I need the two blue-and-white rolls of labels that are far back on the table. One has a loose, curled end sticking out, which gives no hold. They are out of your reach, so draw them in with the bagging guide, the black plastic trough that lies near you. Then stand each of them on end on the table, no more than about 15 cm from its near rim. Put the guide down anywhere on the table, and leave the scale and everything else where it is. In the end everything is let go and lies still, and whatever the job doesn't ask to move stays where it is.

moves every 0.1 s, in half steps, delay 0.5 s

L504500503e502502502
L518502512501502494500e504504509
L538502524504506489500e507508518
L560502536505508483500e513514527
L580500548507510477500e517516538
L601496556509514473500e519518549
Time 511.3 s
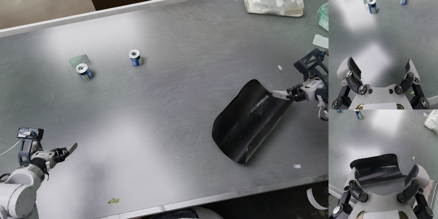C563 R579647350456557570583496556127e622654243 L386671314505557582600500494126e386680198

L621492560510516471500e524518556
L641486562508520469500e528516567
L661476562508522469500e532512577
L678468559508524471500e535506584
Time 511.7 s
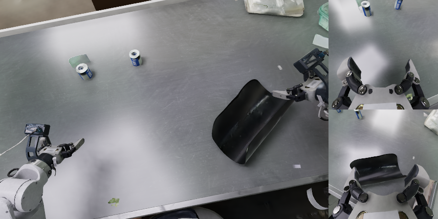C563 R579647350456557570583496556127e622654243 L392672318511555583599493491126e387681200

L696462550505528473500e538500589
L709456536505530474500e541492594
L718452522504530480500e545486592
L726456503503530486500e549476595
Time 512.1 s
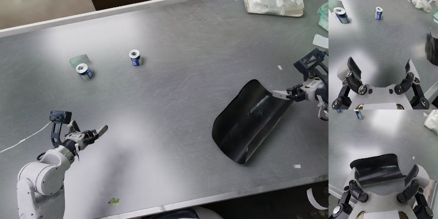C563 R579647350456557570583496556127e622654243 L420669331533544584593472478126e392684213

L727458485504532491500e550468591
L723468466505532497500e552460588
L713480452506528503500e553454584
L704494438506526509500e556446580
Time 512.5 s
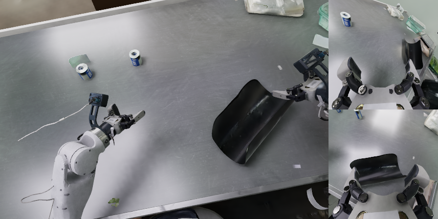C563 R579647350456557570583496556127e622654243 L459661341555532578581456461126e400684230

L686512426507526516500e555442572
L664526422510522522500e555438564
L641538425512518525500e554436555
L620548428515516525500e552436549
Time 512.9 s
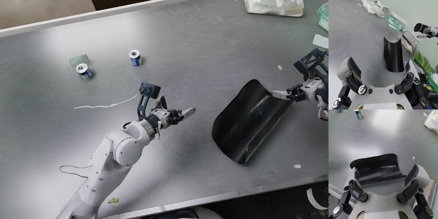C563 R579647350456557570583496556127e622654243 L503653337571526566568452445126e410678248

L594558437517512526500e547440540
L573562447517510528500e545442531
L555560458517508526500e542446524
L541554469518506522500e537452519
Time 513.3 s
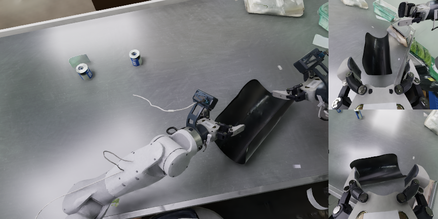C563 R579647350456557570583496556127e622654243 L538655324577530556564462433126e421667262

L527550479519504520500e530460514
L517540487515504517500e524468511
L510530492510502512500e517476507
L505516497507500507500e511486504
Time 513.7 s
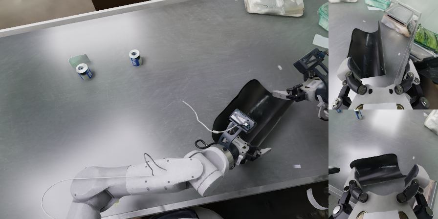C563 R579647350456557570583496556127e622654243 L556666312575537554563481425126e431655270

L503506496e506494501
hold
hold
hold
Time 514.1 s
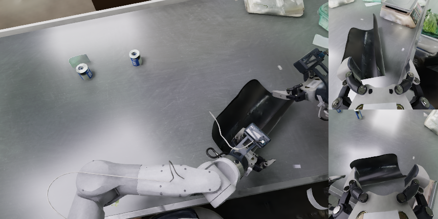C563 R579647350456557570583496556127e622654243 L561675308572541556562497422126e436648272

hold
L498532500500502500482
L496560497500502500482
L492566498498500502488
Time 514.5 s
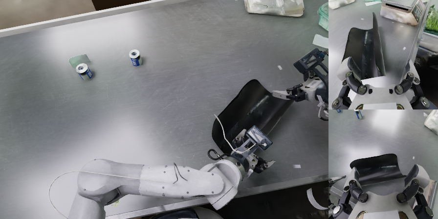C563 R579647350456557570583496556127e622654243 L562676308571541557562500422126e437647273

L492560498498500502479
L494556499500500500481
L494554499498500500488
L496540499
L496530501500498500479
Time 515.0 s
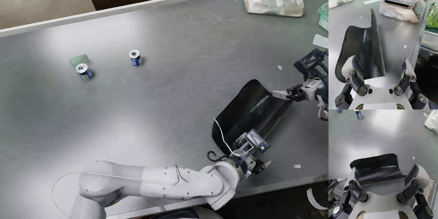C563 R579647350456557570583496556127e622654243 L562682307572541556561501421110e437650272

L496526501500498500479
L498526500500500502486e498524489
L500520500e498524489
L498518500
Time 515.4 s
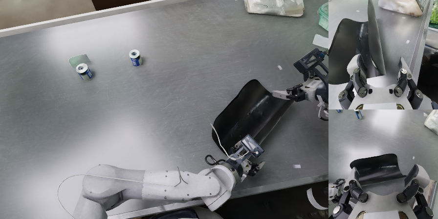C563 R579647350456557570583496556127e622654243 L561692307572541556561500421091e437655270

L498514502
L498514502
L498514502
L498512500
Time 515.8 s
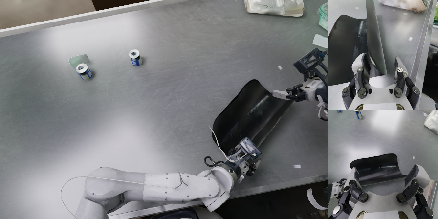C563 R579647350456557570583496556127e622654243 L561697307572541556561502421071e437658269

L498508500498500498460
L500504500498500498460
L498504502500500500460
L498502502500500500462
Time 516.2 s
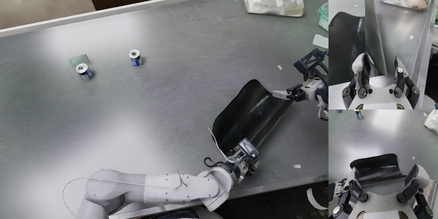C563 R579647350456557570583496556127e622654243 L561699307572541556561501421070e437660268

L498500502500500500473
L500500502500498500490
L500500502500498500493
L500500500500500500493
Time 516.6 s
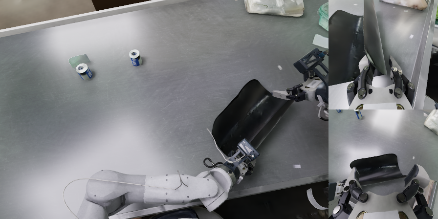C563 R579647350456557570583496556127e622654243 L561701306572541556561501421033e437661267

L500500498500500500494
hold
hold
hold
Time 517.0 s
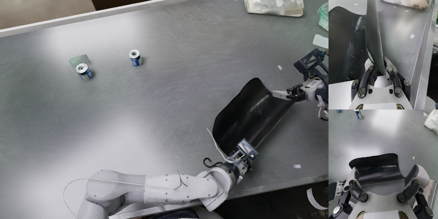C563 R579647350456557570583496556127e622654243 L560701307572541556561501421008e437661267

hold
L467476514500498500494
L433452530500496500494
L422450544500492498494
L432460538502492498494
L437472531500492500494
L459480521
L459482523502494498494
L446482526502494498494
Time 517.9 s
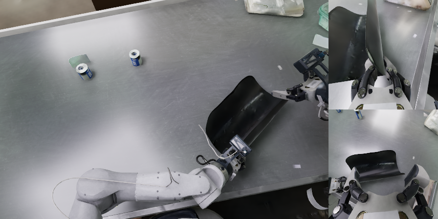C563 R579647350456557570583496556127e622654243 L552696310570542557563500422007e430658268

L432478538502492500494
L456482526500494500494
L457482524500494498494
L444482528500492498494
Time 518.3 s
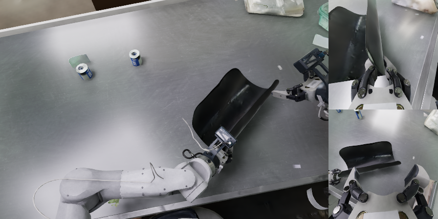C563 R579647350456557570583496556127e622654243 L542692315568542560567500425007e421656268

L432478538502490500494
L457482524
L457482524502494500494e470498486
L444480528500494498494e463496481
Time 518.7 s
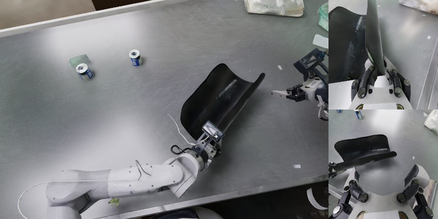C563 R579647350456557570583496556127e622654243 L531690320565542563570500428007e412653266

L432478536500490498494
L455484524502492500494
L457482522502494500494
L444482528502494498494
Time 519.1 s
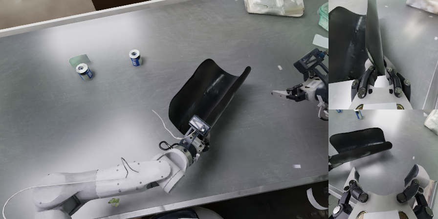C563 R579647350456557570583496556127e622654243 L520687325562542567573501432007e404651264

L428480537502490498494
L455484524500494500494
L455484522500494500494
L442484527502492500494
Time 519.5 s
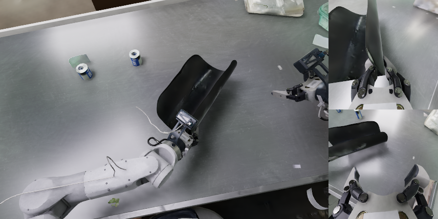C563 R579647350456557570583496556127e622654243 L510685330558542569576500435007e398650260

L426484536502490500494
L455486524502494498494
L451486523502492498494
L441490523502492498494
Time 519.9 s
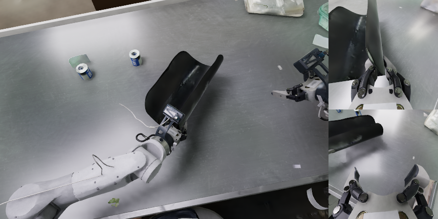C563 R579647350456557570583496556127e622654243 L499683335555542572579500439007e392648257

L425492530502490500494
L449494521500494500494
L449494521500494500494
L439496521502492500494
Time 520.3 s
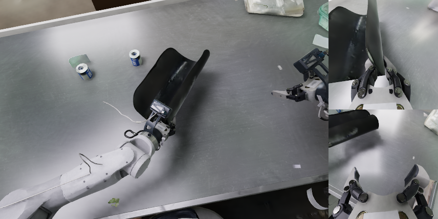C563 R579647350456557570583496556127e622654243 L488681339552542575582500443007e387646253

L421496528502488500494
L450496519500494498494
L449494521502494498494
L439496523502492500494
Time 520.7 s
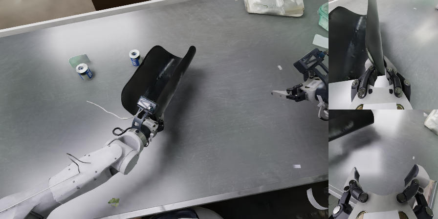C563 R579647350456557570583496556127e622654243 L477680343548542577585500447007e382645248

L421498528500488500494
L448496518500492498494
L447494520502494500494
L439496523502494500494
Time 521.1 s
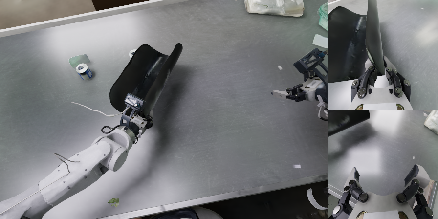C563 R579647350456557570583496556127e622654243 L466680347545542579587500451007e378643244

L421496528502488500494
L447494520502492498494
L450496519500494498494
L437496522500492500494
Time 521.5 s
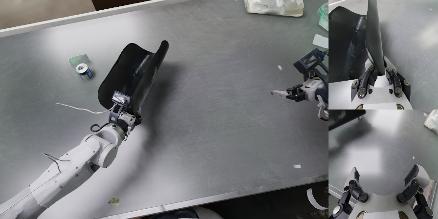C563 R579647350456557570583496556127e622654243 L454681351541542581589500455007e376642241

L419494527502488500494
L448494518502492500494
L448494518502494500494
L439496521500494498494
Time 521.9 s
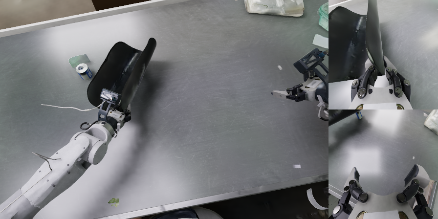C563 R579647350456557570583496556127e622654243 L443681354537542583591500459007e374641238

L419494527500488498494
L445494520502492500494
L448494518502494500494
L437492522502492500494
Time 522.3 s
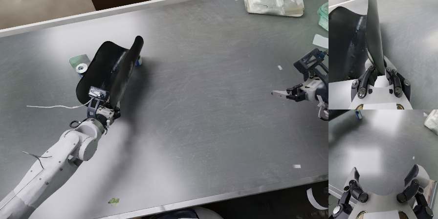C563 R579647350456557570583496556127e622654243 L432681358532542585593501464007e373641236

L419492527502488500494
L445490520502492500494
L448490518502494498494
L439490523502494498494
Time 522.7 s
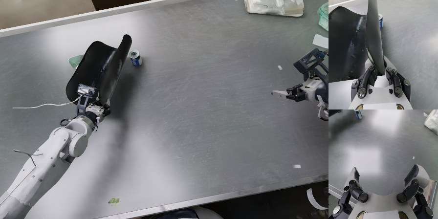C563 R579647350456557570583496556127e622654243 L421681362529542586595500468007e372640235

L421490528502490500494
L449490521502492500494
L451490519502492498494
L442492523502492498494
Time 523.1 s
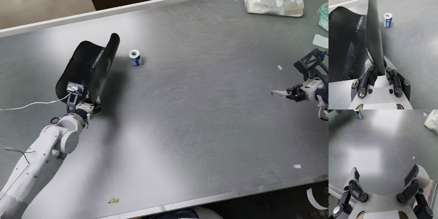C563 R579647350456557570583496556127e622654243 L410682365524543587596501473007e372640234

L424490526502490500494
L448490518502494500494
L450490519502494500494
L441492523502492498494
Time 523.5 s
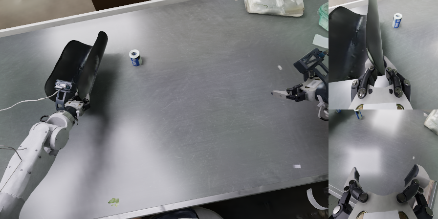C563 R579647350456557570583496556127e622654243 L397682369520543588597501478007e372640235

L430490525502490498494
L450490519502492500494
L460490517502494500494
L462490515
